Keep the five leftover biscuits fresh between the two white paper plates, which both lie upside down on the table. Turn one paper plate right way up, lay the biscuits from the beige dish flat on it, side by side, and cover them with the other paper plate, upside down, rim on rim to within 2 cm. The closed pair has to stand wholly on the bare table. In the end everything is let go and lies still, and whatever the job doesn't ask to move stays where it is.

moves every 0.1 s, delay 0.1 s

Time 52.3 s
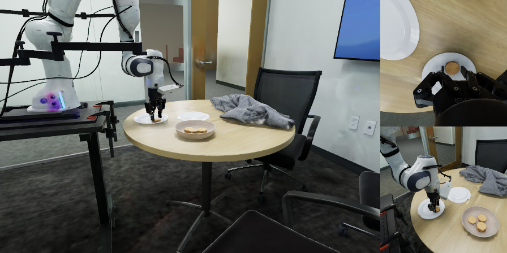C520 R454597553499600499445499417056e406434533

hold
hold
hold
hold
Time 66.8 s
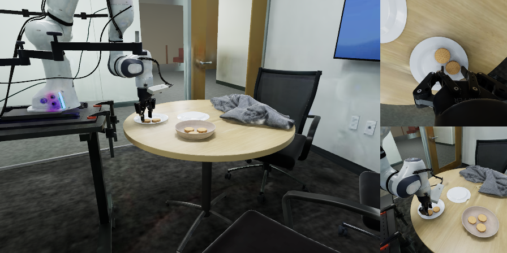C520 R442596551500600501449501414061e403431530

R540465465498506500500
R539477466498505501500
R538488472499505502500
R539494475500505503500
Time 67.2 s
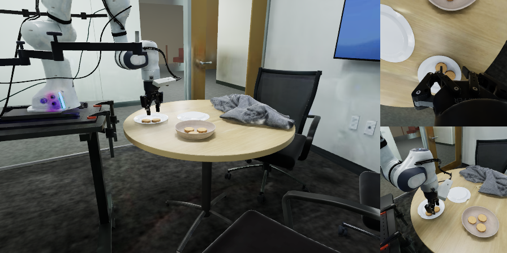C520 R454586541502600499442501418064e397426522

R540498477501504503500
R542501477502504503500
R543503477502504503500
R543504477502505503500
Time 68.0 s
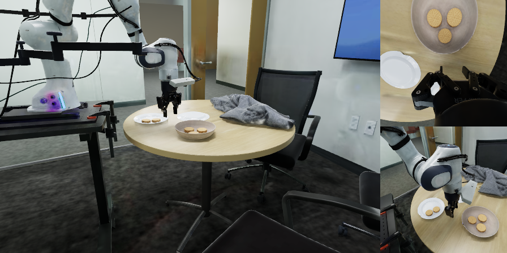C520 R477585525502600497433499426064e402432515

R544504479503505503500
R541505481504504502500
R532505487504503502500
R525511491504503503500
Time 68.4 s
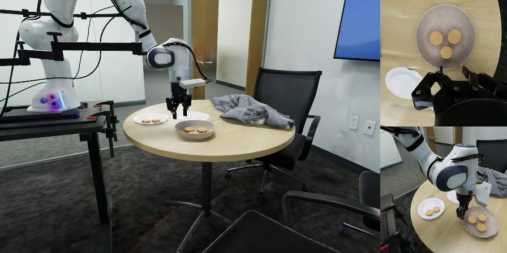C520 R489585518502600497429499429064e406437512

R519514495504502503500
R516516497504502503500
R513516497503502503500
R511514496503502503500
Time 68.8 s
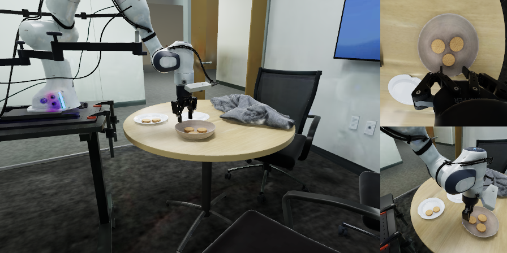C520 R494589516502600498427500431064e410442510

R510511496503502502500
R509509497502502502500
R508508497502502502500
R508508497502502502500
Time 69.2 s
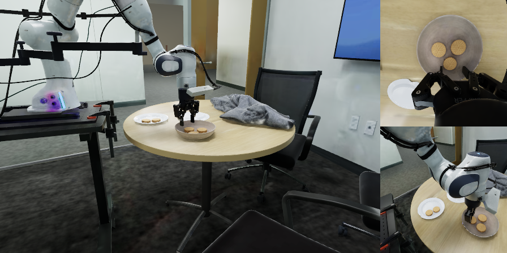C520 R496592514502600498426500432064e412446509

R507507498502502502500
R506505499502501502500
R504503500502501502500
R503501501502501502500
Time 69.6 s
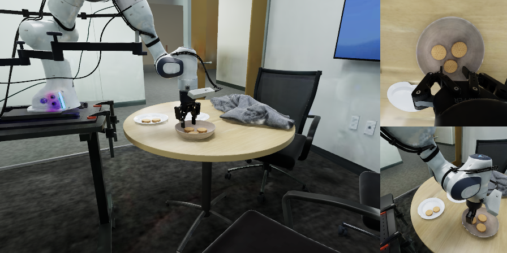C520 R498594514502600499426500433064e413448508

R502500501502501502500
R502500501502501502500
R502500501
R501500502
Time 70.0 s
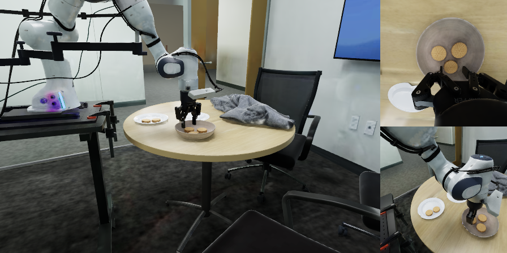C520 R498594513501600499425500434064e413448508

R501500503
R500500503
R500500502
hold
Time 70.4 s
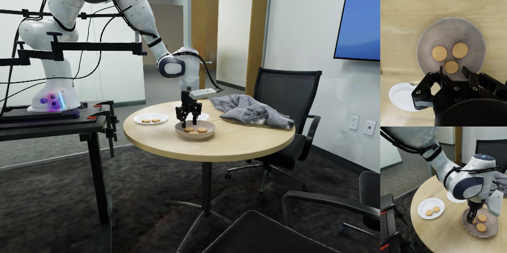C520 R498594514500600500425500434064e414449508

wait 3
R503506499
R506514500
R506516500
R504517500
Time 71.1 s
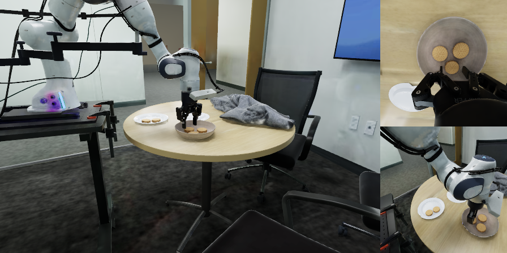C520 R499595514500600501425500434064e414450508

R502512500
R501507500
R501502499
R500500499
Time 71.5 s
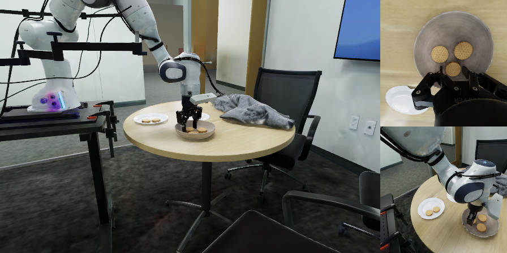C520 R499599514499600501425500434064e415453507

R499499499
R499498499
R499498499498499499460
R499498499498499499460
R499498499498499499460
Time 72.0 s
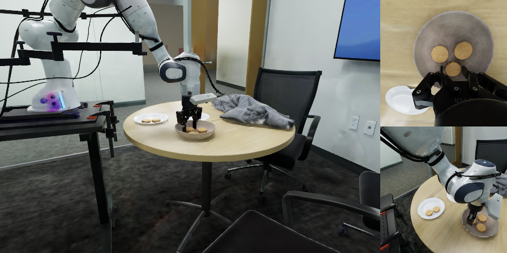C520 R499599514499600502425500434056e416453507

R499498499498499499460
R498498499498499499460
R498498499498499499460
R498498499498499499460
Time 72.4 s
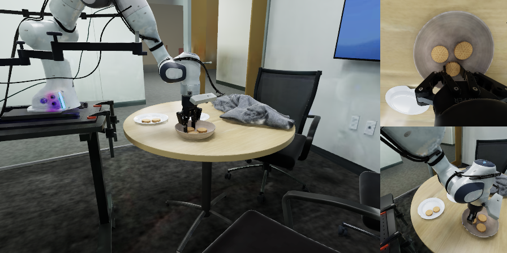C520 R499599514499600501425500434046e416453507

R498498499
R498498499
R498498499
R498499499
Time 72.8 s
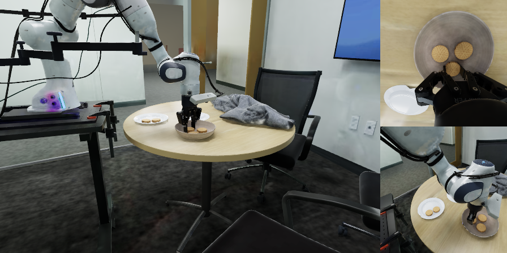C520 R498599514500600500426500432046e415453508

R497493499
R496487500
R496466502
R495447504
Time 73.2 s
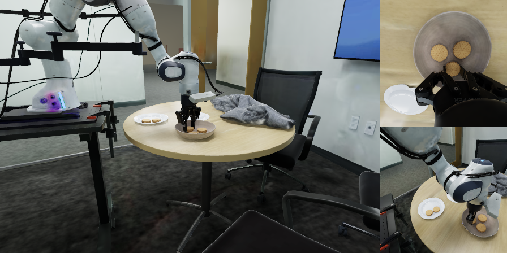C520 R498597514500600499426500433046e414450508

R484451514
R470462523
R457478530502502503490
R463491524503502503490
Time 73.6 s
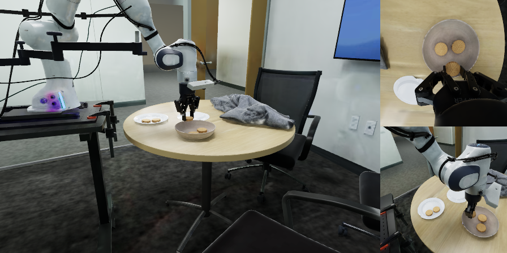C520 R495585517502600498426500433046e409441511

R465496525503502502490
R467497526503502500490
R464497530
R472496524
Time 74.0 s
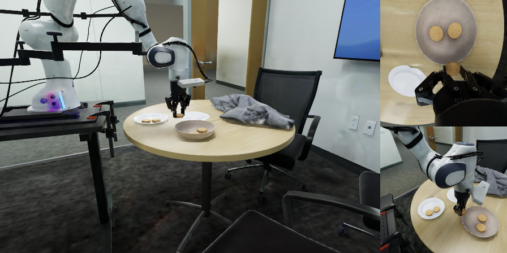C520 R484584524500600499425499433046e405436513

R471497525
R471498526
R467500530
R475500523
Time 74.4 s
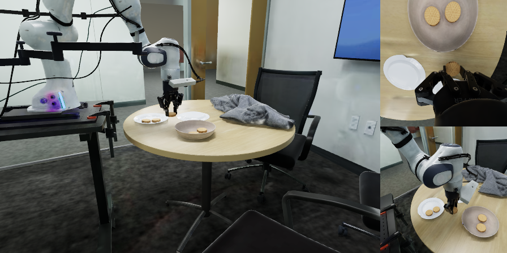C520 R475585531500600500425500434046e402432516

R474501523
R473501523
R469503526
R476502520
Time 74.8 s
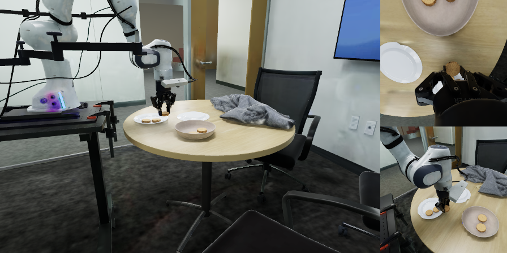C520 R465586539499600501425500434046e401430519

R475502521
R475503522
R471504525
R478503520
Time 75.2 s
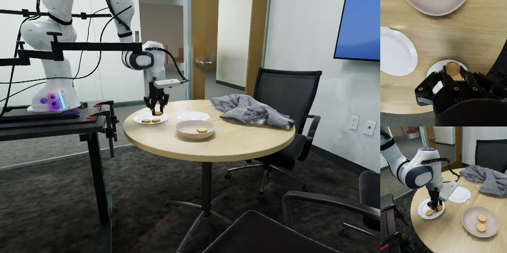C520 R456588546499600501425500434046e400428523

R477503521
R476503522
R474503523
R479502520
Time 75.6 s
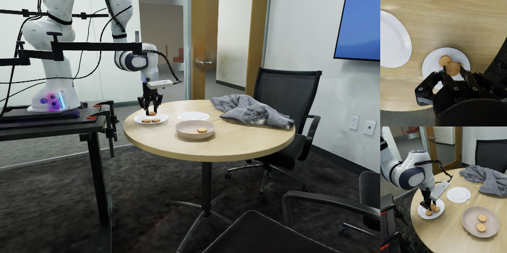C520 R447590552499600501425500434046e399428528

R483503518
R488503514
R490504512
R492504511
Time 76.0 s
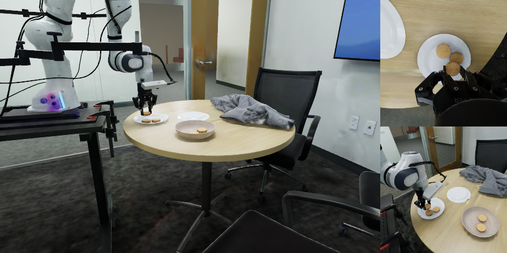C520 R440592558499600500425500434046e399427533

R494504510
R496503509
R498503508
R499504507
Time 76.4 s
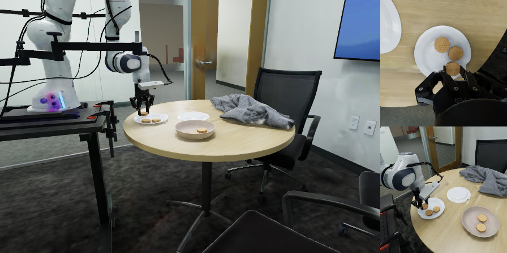C520 R436593560500600500425500434046e399427536

R499504507
R499505507
R501504506
R503504504
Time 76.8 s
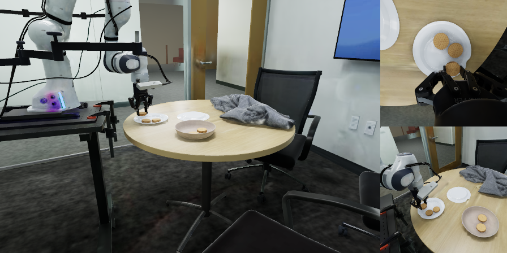C520 R434593562500600500425500434046e399427538

R505504503
R506503502
R506503502
R506503502
R506503502
R506503502
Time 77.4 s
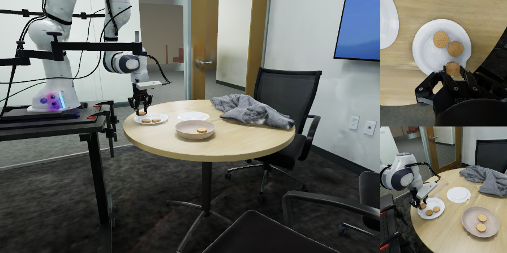C520 R433593563500600500425500434046e399427539

R505504501
R503504501
R501503500
hold
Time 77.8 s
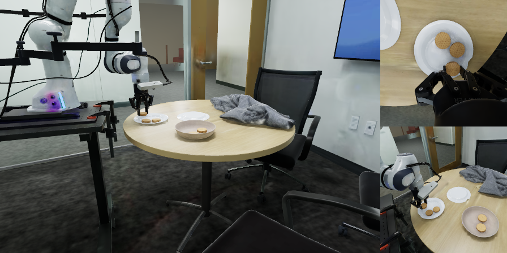C520 R435594563500600500425500434046e399428539

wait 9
R502503500
R504508501
R503512500
R503515499
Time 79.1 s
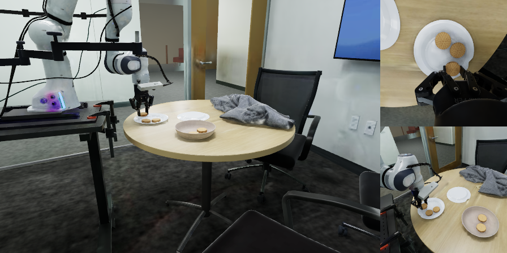C520 R435595563500600500425500434046e400429539

R501514499
R500511500
R500508501499500500514
R501505502499500500510
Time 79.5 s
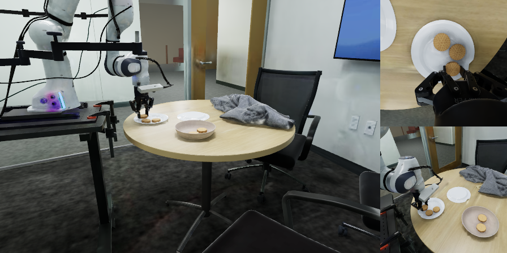C520 R435597562500600501424500434046e402431540

R501504503499500500510
R502504503
R501504502
R501504502
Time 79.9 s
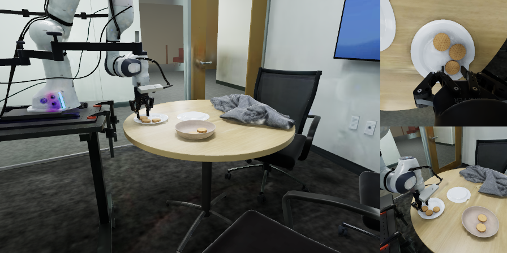C520 R435597562500600500424500435056e403431540

R500503501
R500502501
hold
hold
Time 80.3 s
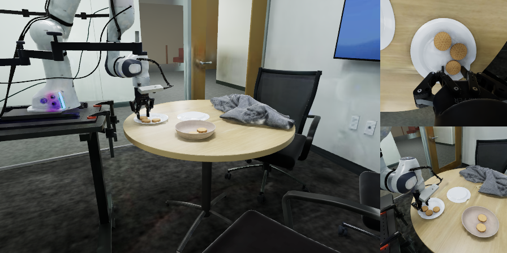C520 R435598562500600500425499434056e403432541

hold
R498492499
R496485498
R508469488501504500508
R518454478501507500508
R527456466500509500507
R532463456499508500500
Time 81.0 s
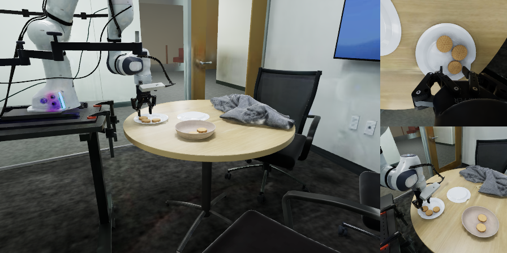C520 R439593561500600501421501439064e401429536

R529475457498507501500
R529485462499507501500
R530492467500506502500
R532495468500506502500
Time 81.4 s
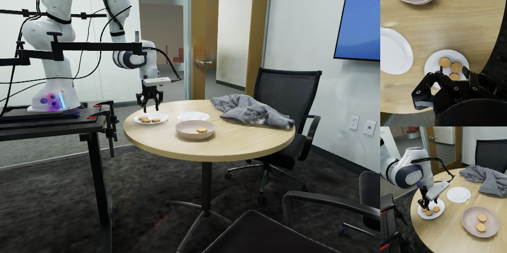C520 R450586549502600500415501447064e396425526

R533498468500506502500
R534500468501506502500
R534502469501506502500
R535503469501506503500
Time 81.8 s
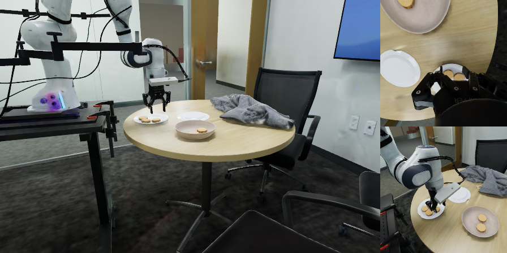C520 R460585538502600499411501454064e397427521

R536503469502506503500
R536502470502506503500
R537502470502506502500
R537502470502506502500
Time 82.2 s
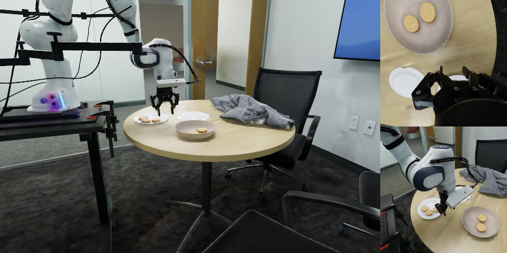C520 R471585528502600498408501462064e400430517

R536502470502506502500
R536503470502506502500
R537503469503507502500
R537503469503507502500
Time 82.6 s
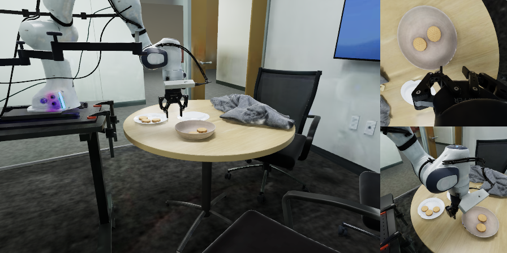C520 R482585519502600498405501470064e404434513

R538503468503507502500
R537504468503506502500
R535504470502506502500
R527505478502504502500
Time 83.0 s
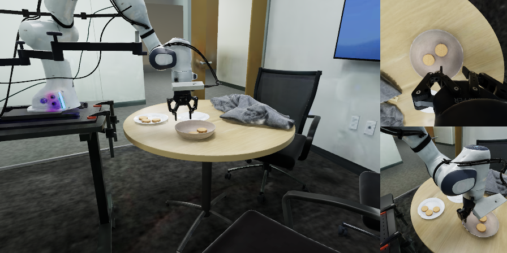C520 R493585509502600498402501478064e407439509

R521511483502503502500
R515515488503503502500
R512517490503503502500
R510516491503503502500
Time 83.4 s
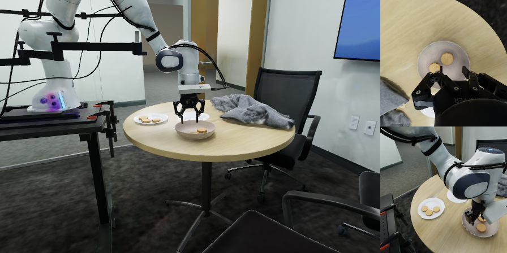C520 R499587504502600498402502483064e410445507

R508514493502503502500
R507511494502502502500
R506509495502502502500
R505507495502502502500
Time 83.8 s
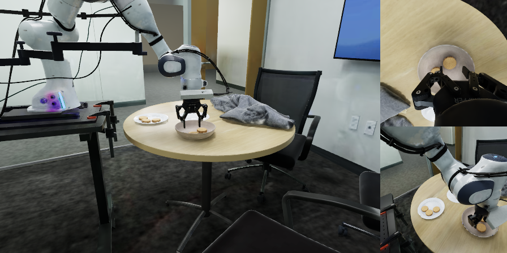C520 R502592502502600499401502485064e413449505

R505507495502503502500
R504506495501503502500
R502504497501502502500
R501502498
